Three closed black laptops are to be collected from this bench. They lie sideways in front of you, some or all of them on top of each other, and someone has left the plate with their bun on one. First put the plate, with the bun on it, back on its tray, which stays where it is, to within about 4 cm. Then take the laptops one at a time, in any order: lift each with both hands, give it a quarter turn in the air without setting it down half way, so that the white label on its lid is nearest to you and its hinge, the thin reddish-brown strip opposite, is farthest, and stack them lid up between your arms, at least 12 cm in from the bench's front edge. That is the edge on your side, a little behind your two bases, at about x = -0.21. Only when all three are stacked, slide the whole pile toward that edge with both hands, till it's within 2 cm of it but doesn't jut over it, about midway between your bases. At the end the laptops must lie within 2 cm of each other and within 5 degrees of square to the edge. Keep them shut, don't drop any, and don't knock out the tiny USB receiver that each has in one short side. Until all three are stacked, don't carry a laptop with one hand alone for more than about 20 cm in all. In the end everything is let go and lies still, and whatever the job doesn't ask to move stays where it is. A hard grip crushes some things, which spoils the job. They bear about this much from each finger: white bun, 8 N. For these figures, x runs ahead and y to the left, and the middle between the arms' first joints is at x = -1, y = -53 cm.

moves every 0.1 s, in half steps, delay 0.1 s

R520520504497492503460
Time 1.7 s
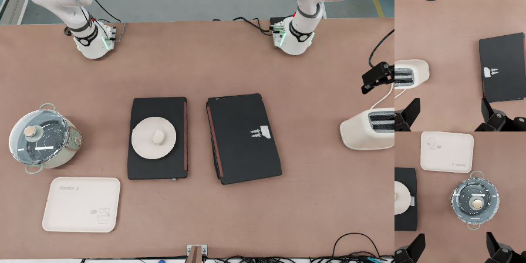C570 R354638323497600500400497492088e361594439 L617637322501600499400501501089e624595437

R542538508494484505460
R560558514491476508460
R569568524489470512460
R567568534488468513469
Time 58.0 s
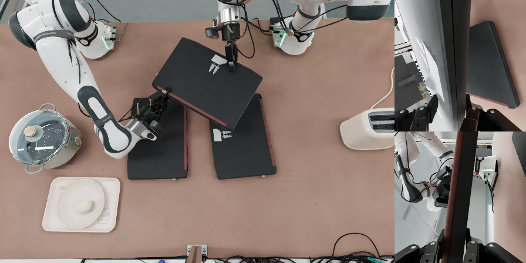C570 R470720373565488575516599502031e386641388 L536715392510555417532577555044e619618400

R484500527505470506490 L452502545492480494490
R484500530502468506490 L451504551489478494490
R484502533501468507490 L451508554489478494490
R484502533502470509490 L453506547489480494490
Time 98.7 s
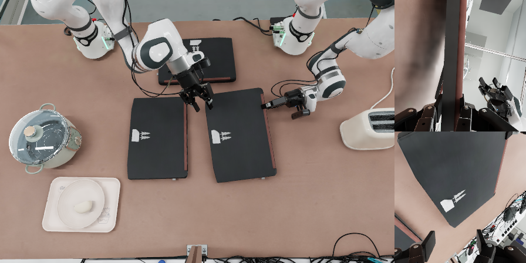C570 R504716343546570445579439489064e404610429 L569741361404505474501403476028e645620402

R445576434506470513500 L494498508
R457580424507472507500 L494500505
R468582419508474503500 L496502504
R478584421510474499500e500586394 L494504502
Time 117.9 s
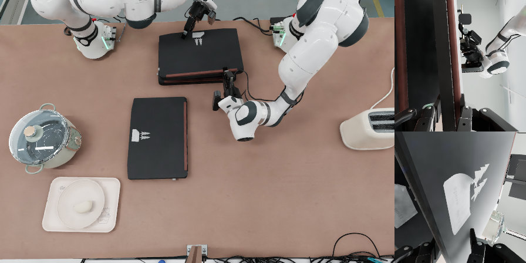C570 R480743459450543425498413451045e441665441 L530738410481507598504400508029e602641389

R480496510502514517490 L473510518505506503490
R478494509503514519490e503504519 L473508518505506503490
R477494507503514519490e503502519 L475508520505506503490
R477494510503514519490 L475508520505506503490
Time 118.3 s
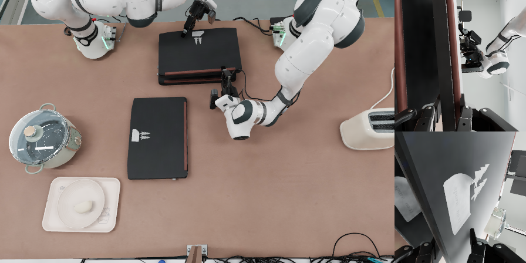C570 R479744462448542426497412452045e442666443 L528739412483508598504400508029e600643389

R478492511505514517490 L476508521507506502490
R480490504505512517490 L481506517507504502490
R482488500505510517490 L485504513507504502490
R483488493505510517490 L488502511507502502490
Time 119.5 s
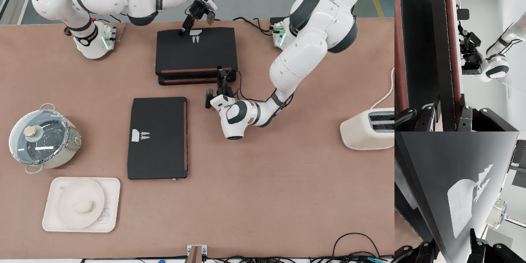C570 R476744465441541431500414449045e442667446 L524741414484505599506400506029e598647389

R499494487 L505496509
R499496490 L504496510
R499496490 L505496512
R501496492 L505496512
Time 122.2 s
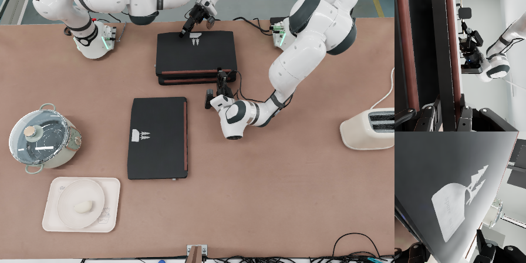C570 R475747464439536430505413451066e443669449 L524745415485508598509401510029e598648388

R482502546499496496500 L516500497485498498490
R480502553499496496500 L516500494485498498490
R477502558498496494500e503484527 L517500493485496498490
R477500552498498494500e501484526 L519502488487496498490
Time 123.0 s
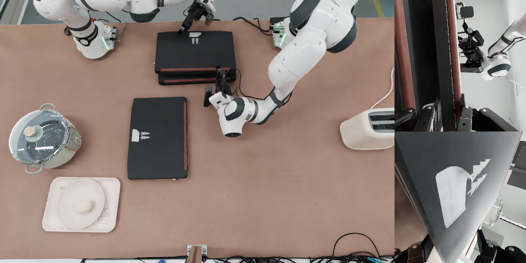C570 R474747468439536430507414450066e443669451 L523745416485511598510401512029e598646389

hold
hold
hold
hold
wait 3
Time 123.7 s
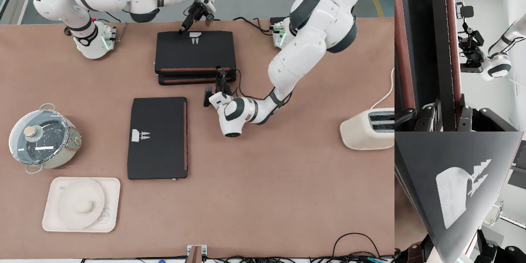C570 R474747468439536430507414450066e443669451 L523745416486511598510401512029e598646389

hold
hold
hold
hold
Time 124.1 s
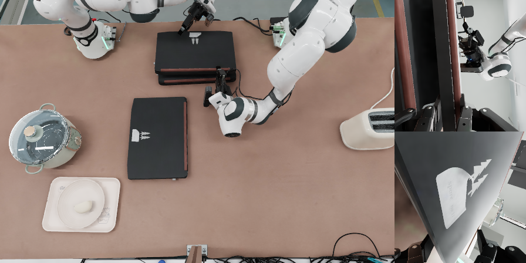C570 R474748468438536430507414450066e443669451 L523745416486511598509401512029e597646389

hold
hold
hold
hold
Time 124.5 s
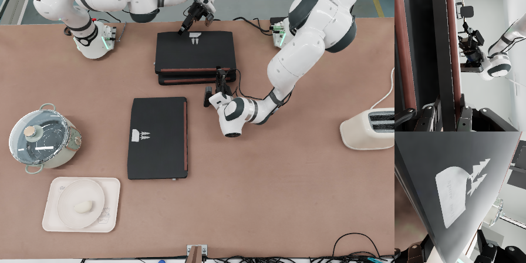C570 R474747468439536429506413451066e443669451 L523745416485510598509401512029e597646389

hold
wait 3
R505496490503498500500 L507498493503498500490
R510492481506496498500 L515498487504496499490
R511492477507494499500 L518496484506494498490
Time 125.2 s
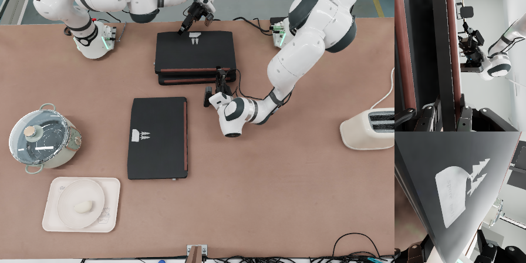C570 R474747467439536429506413451066e443669450 L524745416485510598509401511029e597646389

R511490477507494499500 L518498484507494499490
R505492482506494500508 L513498488503496500490
R504494489506494500508 L509500495
R500496503506494500508 L506500498497498500490
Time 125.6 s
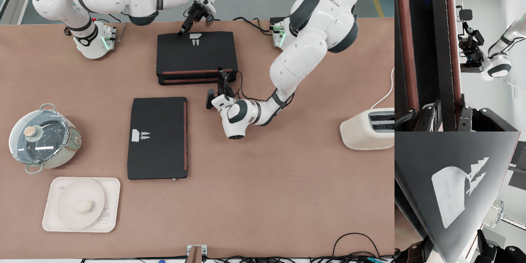C570 R474746464440537429505414450070e442668447 L525745414483509598508401510029e598646389

R497500518506494500500 L506500498
R494502529504494502500 L509500498494500500490
R492506539506496500500 L509500498492500499490
R488506550506496500500 L509502498490500501490
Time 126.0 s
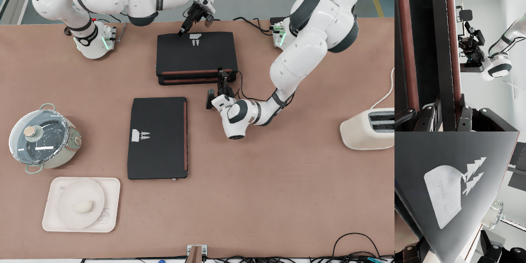C570 R474746464441537429506414450074e442668447 L525745414483509598508401511029e598646389

R485508559506496500500e503486537 L511502498489500499490
R482506564e503486540 L513500499490500498490
R479504564 L513498499493500498490
R480502553 L516498500493500498490
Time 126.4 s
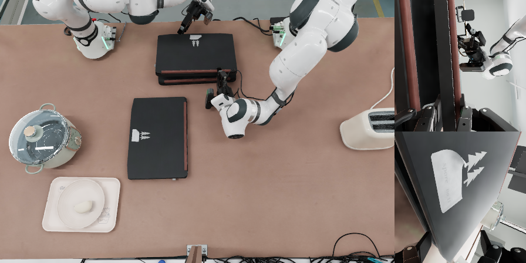C570 R472746469443537427508414450074e443667449 L524745414483511598508401513029e598645389

R484508549506504500500 L514498501
R484520546507506499500 L515498502
R482530546508506501500 L514498504
R480536541508506501500 L514500504
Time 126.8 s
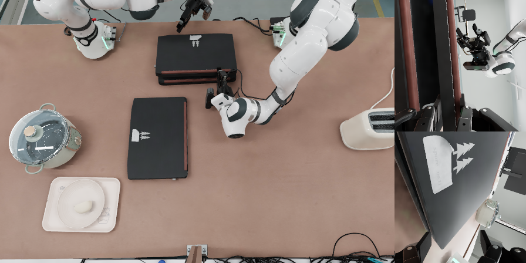C570 R472741472444536426508413451074e443665451 L524745414483512598508401514029e598644389

R480534541508506501500 L514502504
R483530541508506501500 L514502504
R483526541510506499500 L512504505
R485526540510506499500 L512504505
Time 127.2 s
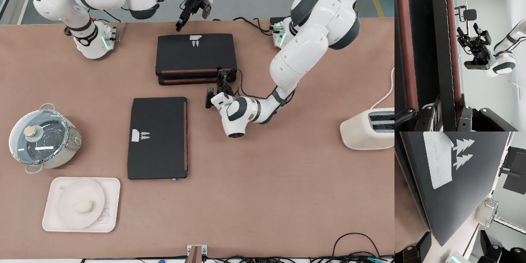C570 R471740473443535426509413452074e443665452 L524745415483513598508401515029e598643390

R485528537510506499500 L510504502
R485532534510506499500 L508502501
R485536534510506499500 L506502498
R485540534510506499500 L504500496
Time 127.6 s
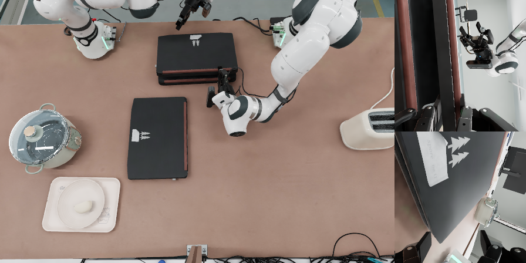C570 R471739473443536426508413452074e443664452 L525745416482513597508401515029e599642390

R484540536510506499500 L503502495
R484540536510506499500 L503502495
R490540531509506498500 L503502495
R494536521506504498500 L503502495
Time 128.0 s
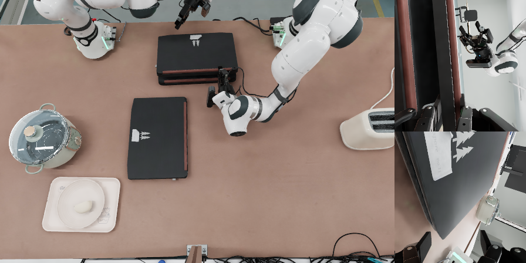C570 R470741476442537427508414450074e443664453 L525745416482514597508401515029e599642390

R498524513 L503500495
R501514507 L500500494
R503504503 L499500496
L499500496
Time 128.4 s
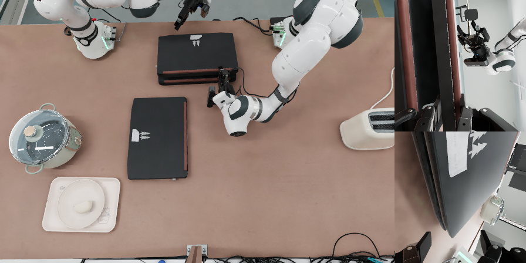C570 R469744477442539428507415449074e443665453 L526745415483514597508402516029e599642390

L499500496
L499500496
R501478504501502501466 L497500500491498490490
R501456507501502501466 L496500501480496480490
R502430509500500500467 L495504507469496480514
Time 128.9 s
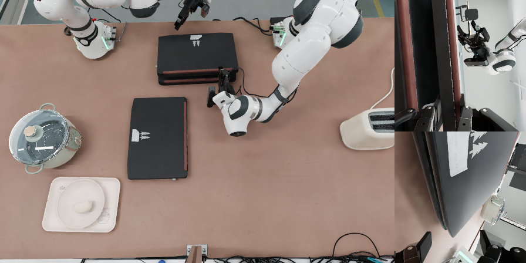C570 R469743478442539429507415448065e443664453 L526745415483515597507402516029e599641390

R502410506500500500484 L495508510460494482512
R503410503 L495518512451494484524
R501418499 L496526517450494486520
R500444494 L500520524455496489519
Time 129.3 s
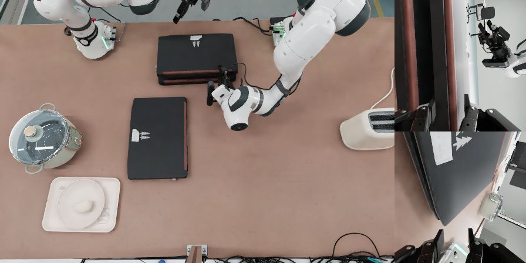C570 R470732480441540430506416446040e442660454 L525746415483534592503406535051e599631396

R498466491 L501520526460496490510
R496482490 L501516523469496492509
R495488488 L502514517478496493500
R495490488 L504510510479496494506
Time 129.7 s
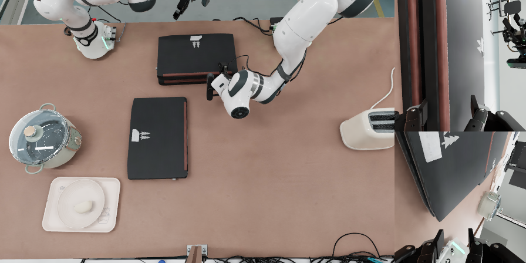C570 R470729480441540430505416447040e442658454 L526748418484549586501413550062e599622403

R495492491 L504508502479494494505
R498494494 L507506496475494496508
R497496497 L510504491471494494500
L513502488468494494500
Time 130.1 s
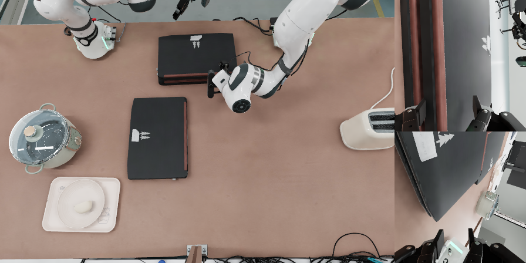C570 R470728480441539430506415448040e442658453 L526749417484555582501417556068e600618406

L516502485468496494500
L515504484468496494500
L514520477466494495500
L513522478469494495500
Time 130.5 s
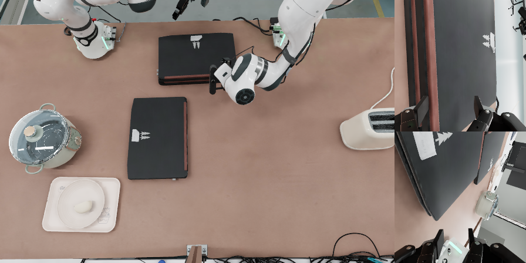C570 R469728480441539429507415447040e442657453 L529745415484565574501425566070e602611414

L511518479473494494500
L507506481480494496507
L503496482483494496507
L500496482486494496507
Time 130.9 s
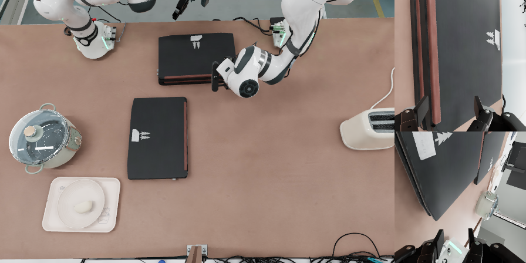C570 R469728479441539429507415448040e442657453 L531743414484570569501430571076e603606419

L498496486489494496500
L496498490493494495500
L496500490493492495500
L495502491493492495500
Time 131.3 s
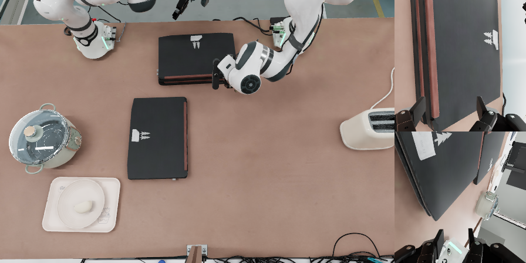C570 R469728479441539429507415448040e442657453 L531739413485572568502432573077e604604422

L495502491495492494500
L495500491495492494500
L494502490495490494500
L494508490495490494500
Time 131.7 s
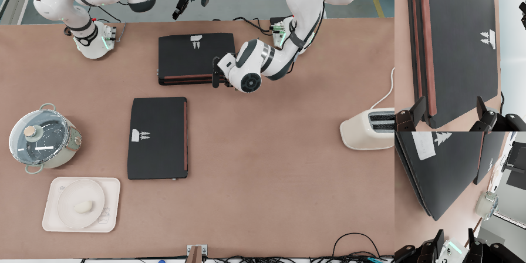C570 R469728479441539429507415448040e442657453 L531737413485572568503432573077e604603424

L494514490495490494500
L494518490495490494500
L494518490496490496500
L494520490496490496500
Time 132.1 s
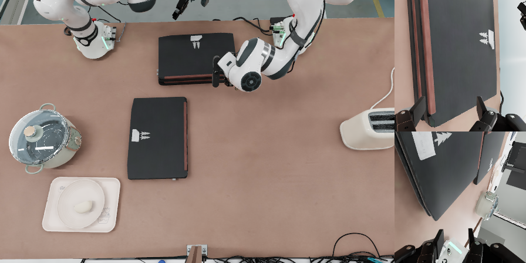C570 R469728479441539429507415448040e442657453 L531736413485572568502432573077e605603424

L494518490496490496500
L492516491496492498500
L493514495
L493508498
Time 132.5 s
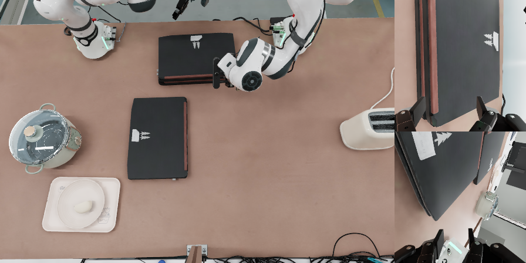C570 R469728479441539429507415448040e442657453 L531738411484574565498434575077e605603424

L493506501
L491502502
L493502501
L494502500
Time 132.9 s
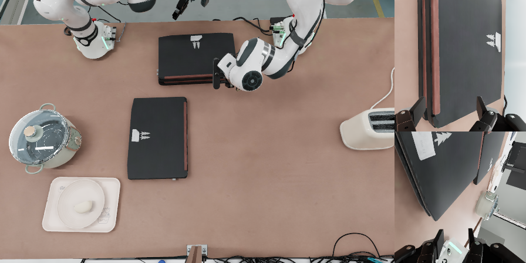C570 R469728479441539429507415448040e442657453 L531738411484574565498434575077e604603424

hold
hold
hold
R504504475495496494515 L495498494501492501481
R507508448488494487515 L491496490503482503480
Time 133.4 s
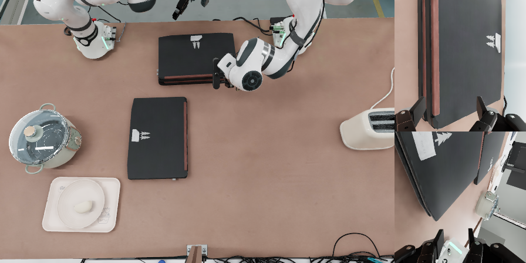C570 R469728479441539429507415448040e441657452 L530738411483574565497434575077e604603424

R509514420484490479514 L488492484504472504481
R507516403482490473500 L493492483507466505495
R505514403482490473500 L498490483505466503500
R503510401483488472500 L503486482504466504500
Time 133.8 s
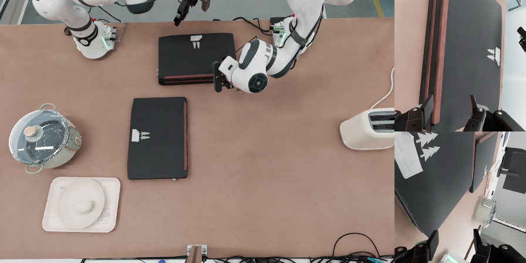C570 R471731467448538424501411455055e440654446 L527738409470571564488431571058e605603424

R503508401485486471500 L503482482504466504500
R505506403485484471500 L504478483503466503500
R502502402489484470500 L504476483501466504500
R502500402493482471500e452434430 L505474485501466504500
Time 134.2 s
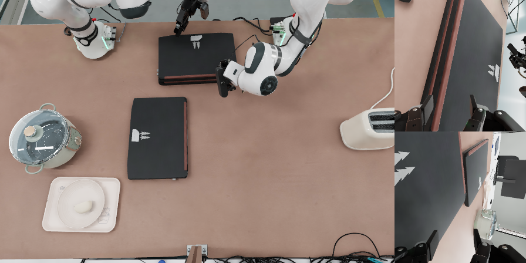C570 R472733455456539419494409460055e437650437 L525738406459568561478428566058e606602424

R500496404496482471500e446430430 L505472485501466504500
R502490402500480473500 L504474486501466504500
R501486401504478475500 L502474485501466504500
R500482406507476475500 L501476486501468504500
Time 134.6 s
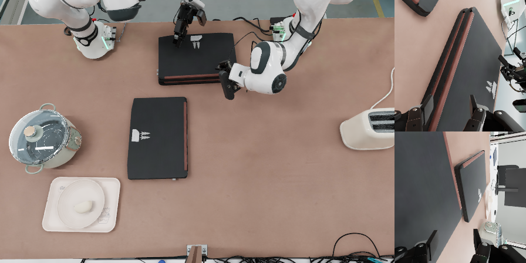C570 R472734438468543415486410460055e428641425 L522736402445565552466425557058e608601426

R501480408513474478500 L497478484501468504500
R501476408515474481500 L493480483502468506500
R503474412517474483500 L491482484501468507500
R501476411517474483500 L487484482502468506500
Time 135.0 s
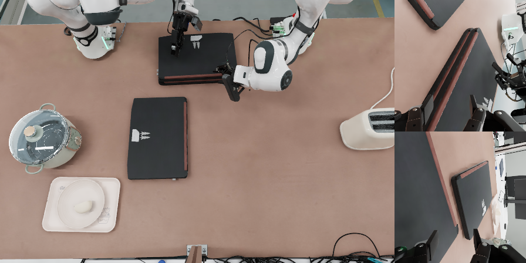C570 R471735425479550416484414453055e417634414 L520736399436562544459423549058e608600427

R498478411519474483500 L483486481502468506500
R498480416518474484500e362442446 L481486479502470506500
R492484416521476487500e354452450 L473492476504470507500
R491486414522478489500 L465498472507468507500
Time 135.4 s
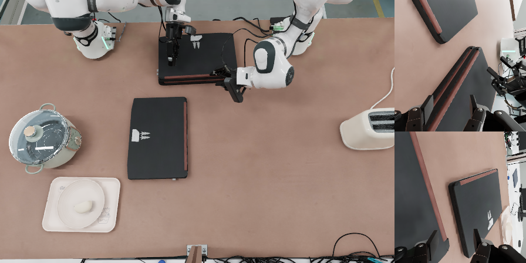C570 R468736411491561421485421441055e398628402 L516735395427559534453420538058e608600427

R494486420520480490500 L462504472507470507500
R491492423523482490500 L453512464508470509500
R486496424525484492500 L443518457508468509500
R490496434523488493500 L441518454506470510500
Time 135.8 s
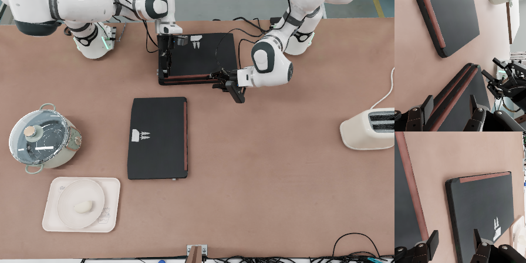C570 R461739398499572431492431428055e375625395 L510736390419555520450417524058e607602425

R488502436524490494500 L433518442504470510500
R491506439526492496500 L428520433504468510500
R498508443524492494500 L429518432502470509500
R503514446522494494500 L428518428501472510500
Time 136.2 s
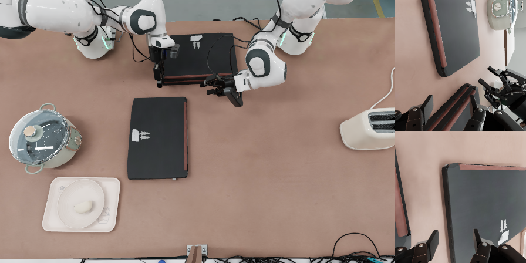C570 R454743389499581441499441419055e359626393 L503739381414551506450414512058e604606419

R504520451520496496500 L427518423501472510500
R507524454519496494500 L427518418499470511500
R521512463512498492500 L444514437498478507500
R529510464508500491500 L451524445497482505500
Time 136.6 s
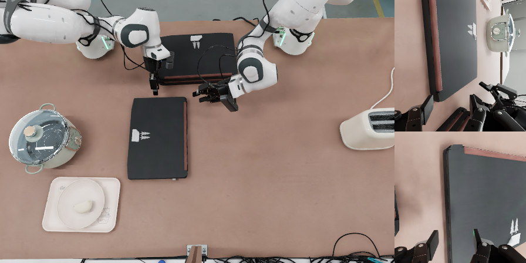C570 R448750385499587450504450414055e351629391 L494741372412548493452412503058e600611413

R535508467505502490500 L456530451497486505500
R539508466503502492500 L458530452497486505500
R539506466503502492500 L460530455497488505500
R542500466502502490500 L465522464496492504500
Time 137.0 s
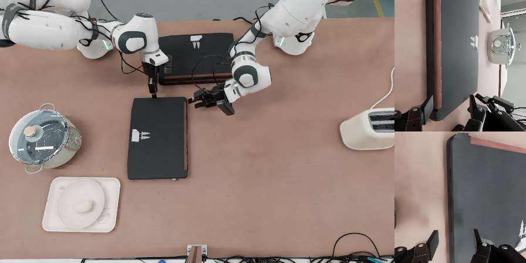C570 R446754384498588453505453412055e349632390 L490746367412546486453411498058e597616409

R544500469499502490500 L472520471496496504500
R546498470499502490500 L477516480
R547498472498504491500 L480514483
R547496472498504491500 L481512485
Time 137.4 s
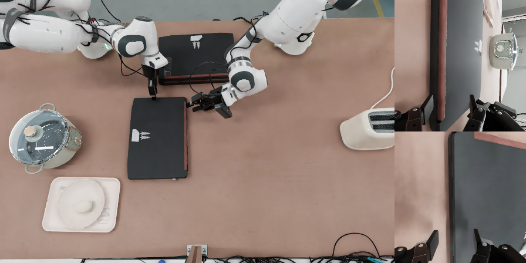C570 R446757384498589454505454411055e349633389 L488750365413546485454411497058e594620406

R549496470496504490500 L482510486
R549496470496504490500 L481510487
R547496472496504490500 L481508487
R546492473496504490500 L481502487
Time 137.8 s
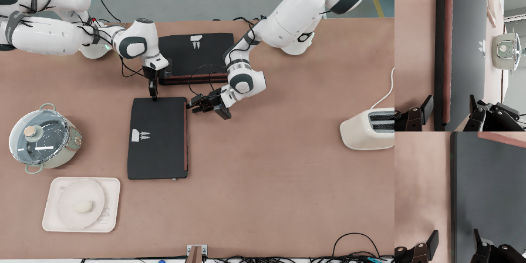C570 R446759384498589454506454411055e350634388 L488753365413547485453412497058e593622405

R546488473498506489500 L482496486496500504500
R546484473498506489500 L484492485496500504500
R547484472498506489500 L485490486496500504500
R544484472496506490500 L485490486496500504500
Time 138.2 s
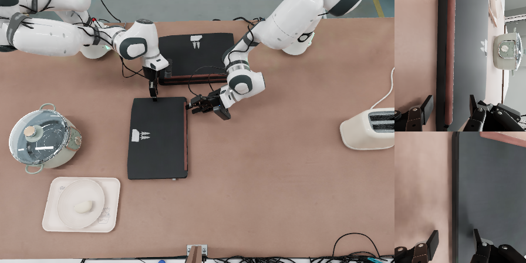C570 R447759384499589454506454411055e350635388 L487754365413547485453412497058e593623405

R540486476496506490500e509512492 L487490488496502504500
R529488488499504493500 L488492489
R514492495 L492494494
R504494499 L494498500
